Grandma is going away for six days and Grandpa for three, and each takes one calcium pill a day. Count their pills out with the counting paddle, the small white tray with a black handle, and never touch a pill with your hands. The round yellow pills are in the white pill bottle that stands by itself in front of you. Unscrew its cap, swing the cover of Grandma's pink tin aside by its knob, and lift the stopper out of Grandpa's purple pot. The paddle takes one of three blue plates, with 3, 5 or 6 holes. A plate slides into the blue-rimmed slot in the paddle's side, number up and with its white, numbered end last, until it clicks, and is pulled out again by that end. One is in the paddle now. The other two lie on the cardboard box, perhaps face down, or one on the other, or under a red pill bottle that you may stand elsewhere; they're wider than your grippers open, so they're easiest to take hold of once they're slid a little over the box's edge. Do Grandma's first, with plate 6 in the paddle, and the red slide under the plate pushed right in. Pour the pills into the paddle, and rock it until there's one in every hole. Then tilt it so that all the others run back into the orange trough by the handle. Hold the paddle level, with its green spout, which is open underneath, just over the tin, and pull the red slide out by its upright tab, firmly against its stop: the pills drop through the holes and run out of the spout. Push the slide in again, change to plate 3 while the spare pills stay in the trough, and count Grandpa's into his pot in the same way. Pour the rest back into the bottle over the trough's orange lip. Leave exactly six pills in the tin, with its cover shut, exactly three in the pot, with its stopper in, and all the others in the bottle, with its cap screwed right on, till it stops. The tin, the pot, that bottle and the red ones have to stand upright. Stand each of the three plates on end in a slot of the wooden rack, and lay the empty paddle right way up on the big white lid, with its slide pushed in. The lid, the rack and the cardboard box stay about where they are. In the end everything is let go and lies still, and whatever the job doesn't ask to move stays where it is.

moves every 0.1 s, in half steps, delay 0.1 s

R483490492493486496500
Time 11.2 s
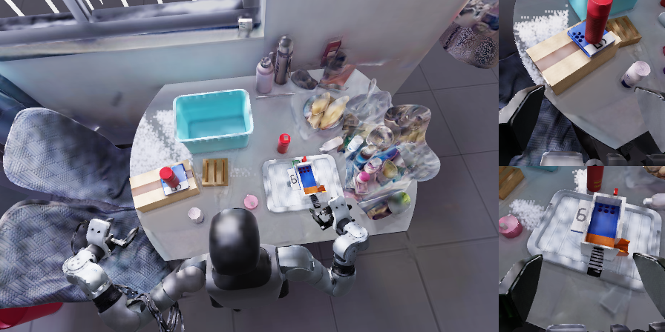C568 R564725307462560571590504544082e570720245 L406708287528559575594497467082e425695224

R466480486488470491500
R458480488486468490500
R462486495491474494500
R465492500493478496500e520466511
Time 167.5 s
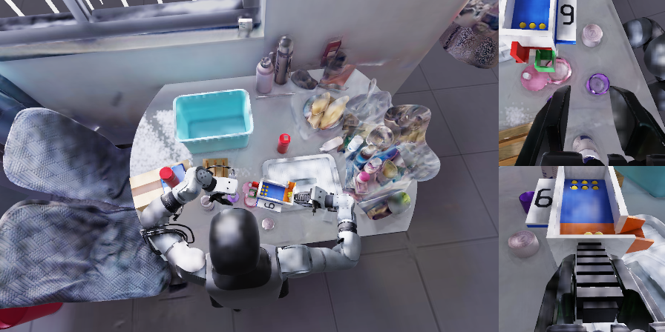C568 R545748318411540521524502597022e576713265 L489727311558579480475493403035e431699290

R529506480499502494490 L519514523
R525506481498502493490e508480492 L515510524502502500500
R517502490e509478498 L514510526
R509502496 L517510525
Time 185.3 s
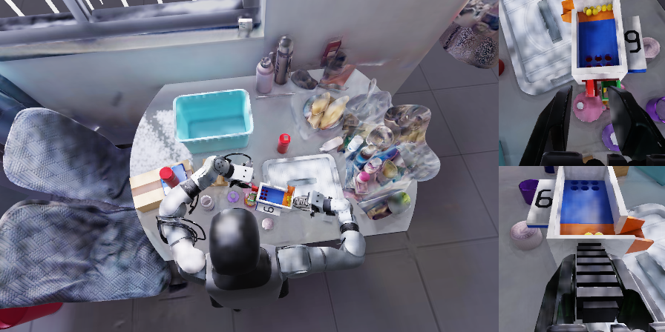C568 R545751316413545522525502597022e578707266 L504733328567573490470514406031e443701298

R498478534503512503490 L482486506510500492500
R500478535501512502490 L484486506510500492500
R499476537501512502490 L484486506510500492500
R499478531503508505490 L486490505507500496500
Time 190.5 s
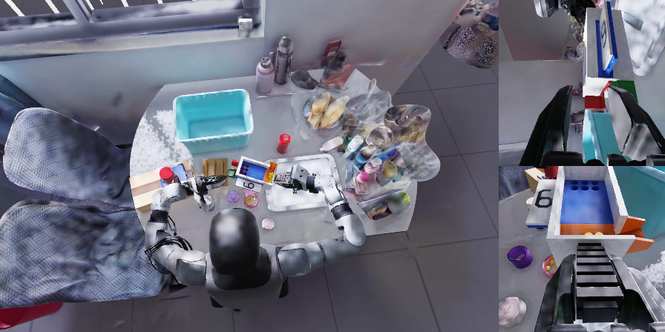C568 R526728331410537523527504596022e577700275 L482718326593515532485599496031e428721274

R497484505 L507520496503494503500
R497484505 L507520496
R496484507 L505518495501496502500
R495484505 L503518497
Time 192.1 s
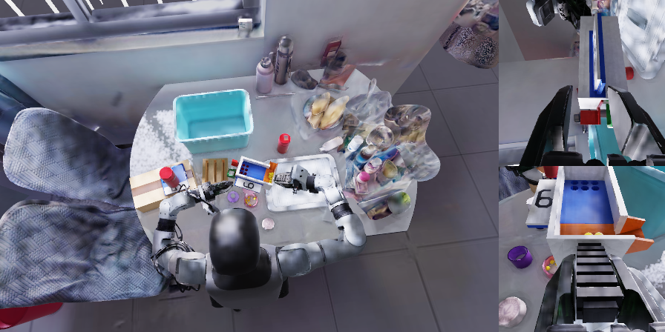C568 R526728331410537523526504596022e577700275 L487722323592510537488599504031e431728269

R497486505 L499516496
R496484507 L499514498
R495484505 L499514498
R495484505 L499514498
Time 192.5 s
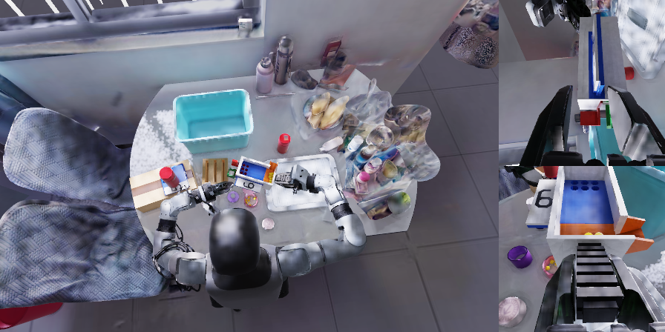C568 R526728331410537523527504596022e577700275 L488722323592510537488599505031e431729269

R495484505 L499514498
R497484505 L499514498
R497486505 L498514500
R497486505 L498514500
R496484507 L498512500
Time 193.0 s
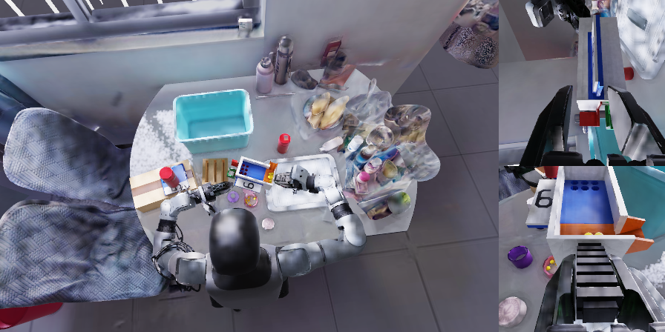C568 R526728331410537523526504596022e577700275 L488722323592510537488599505031e431729268

R497486505 L498512500
R497486505 L498512500
R496484507 L498512500
R496484507 L498512500
R497486505 L500510500
R497486505 L500506500
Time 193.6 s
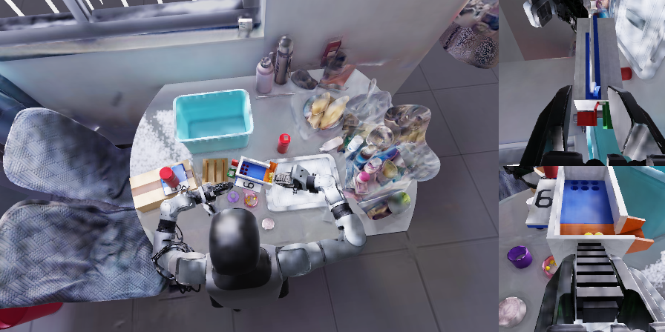C568 R526728331410537523527503596022e577700275 L488723323592511537487599504031e431729268

R497486505 L500504500
R495484505
R495484505
R495484505
R497484505
R497486505
R497488505
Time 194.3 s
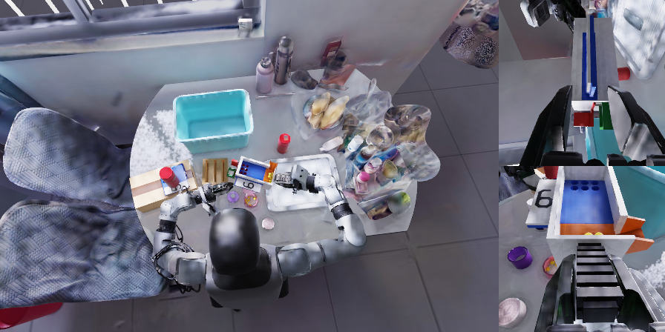C568 R526728331410536523526503596022e577700275 L488724323592511537487599503031e431729268

R497488505
R497488505
R497488505
R497488505
R497490505
R497492503
R500496502
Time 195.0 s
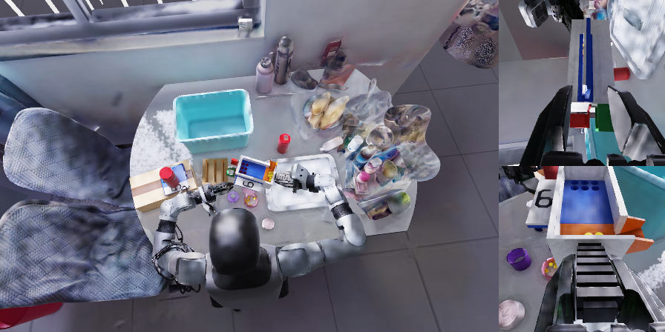C568 R526727332410535524526502596022e577700275 L488724323592511537487599503031e431729268

R498496501
R500496502
R498496501
R498496500
R498496500
R498496500
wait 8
L515500506500498500495
L528500513500498500495
L534498514
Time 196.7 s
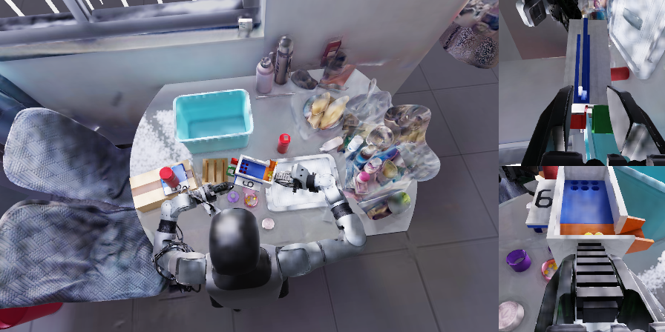C568 R525726332409535524526502596022e577700275 L489724323592512538486599503028e432729268

L522498510
L519500507
L519498507
L521496507
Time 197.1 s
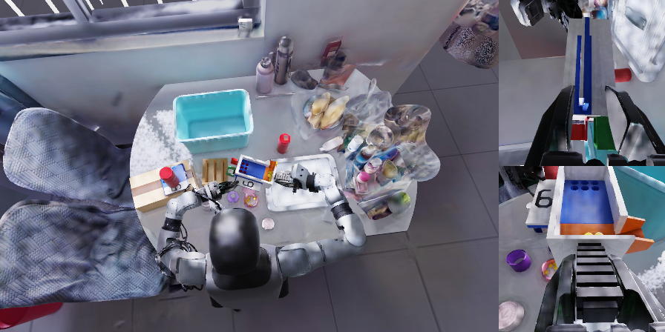C568 R525727332409535524526502596022e577700275 L493724325592512538486599502027e434730270

L517496506
L515498506
L516498504
L516498504500502500500
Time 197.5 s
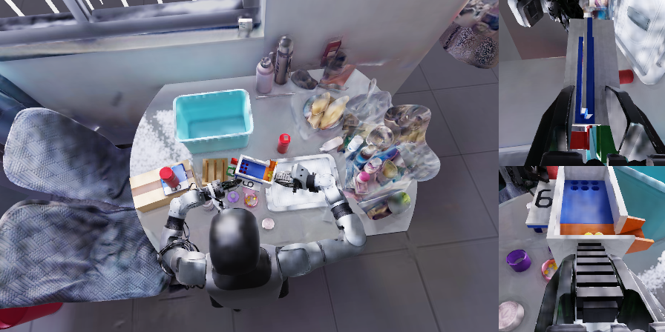C568 R525727332409535524526502596022e577700275 L495724326592512538486599503027e436731272

L513498505
L509496504500502500481
L506498501500500500481
L504496501500500500490
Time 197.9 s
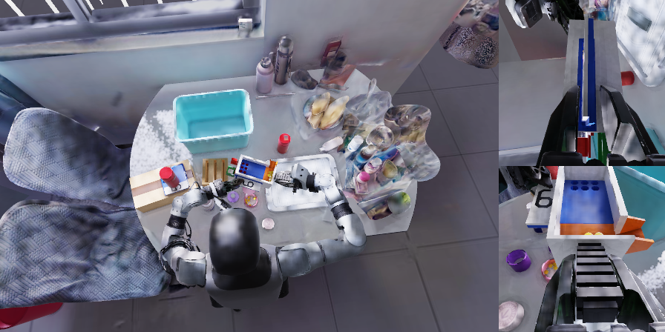C568 R526727332409535524526502596022e577700275 L497724327592512538486599503013e437731273

hold
hold
hold
hold
hold
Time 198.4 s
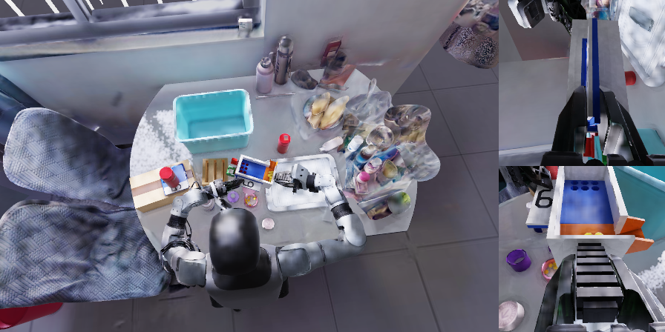C568 R526727332409535524527502596022e577700275 L497724327592512538486599503008e437731273

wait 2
L499500496
L498500491
L498500489
L497500485
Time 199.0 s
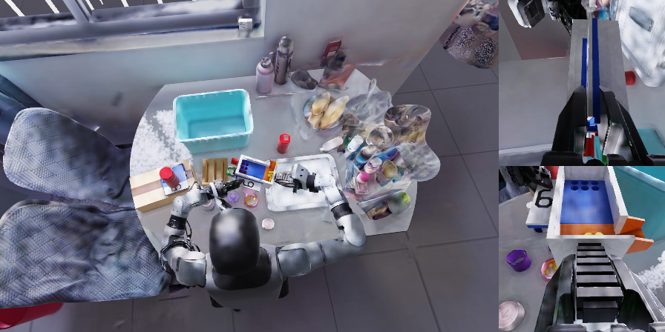C568 R526727332409535524526502596022e577700275 L497724327592512538486599502008e437731273

L496502485
L496502485
R501500504 L496500485
R503500505 L496502483
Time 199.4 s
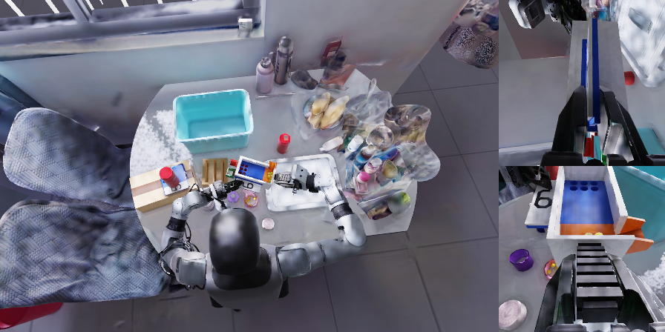C568 R525727331409535522525503597022e577700275 L497724325591512539486599502008e436732271

R503500505 L496502481
R503500505 L497502485
R503502505 L497502485
R503502503 L496502485
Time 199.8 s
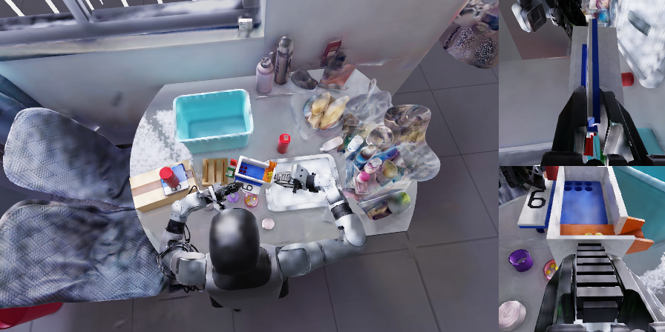C568 R525726331409534523525502597022e577700275 L496723323591512539486599502008e435732269

L496502483
L496502485
L496502485
L496502485
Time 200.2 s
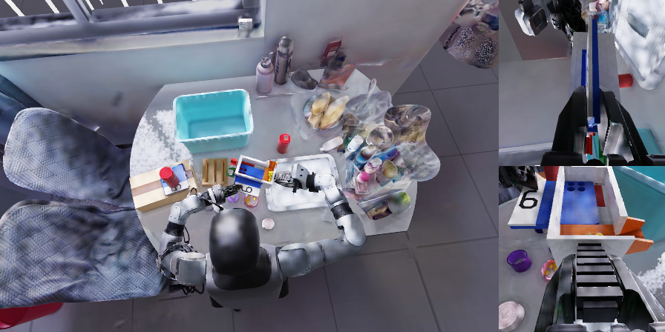C568 R525726332409534524526502597022e577700275 L496723321591512539486599502008e435732267

L496502485
L495502486
L495502486
L496502485
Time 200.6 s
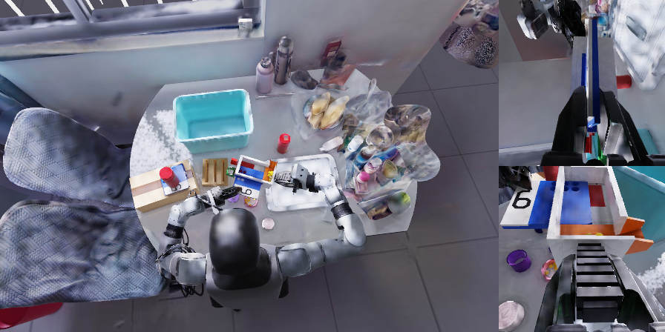C568 R525726332409534524526502597022e577700275 L495723319592512538486599502008e434732266

L496502485
L495500486
L495500486
L495500486
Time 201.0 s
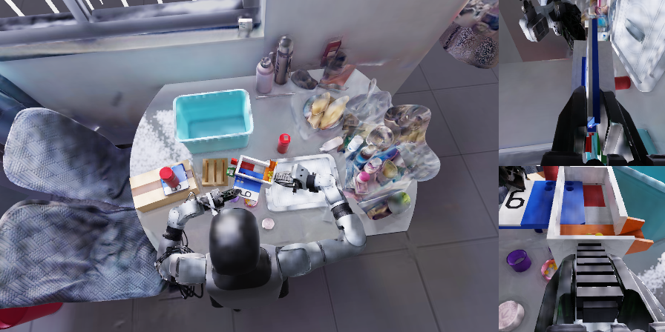C568 R525727332409534524526502596022e577700275 L495723317592512538486599502008e434733264

L495500486
L495502488
L495500486
L495500486
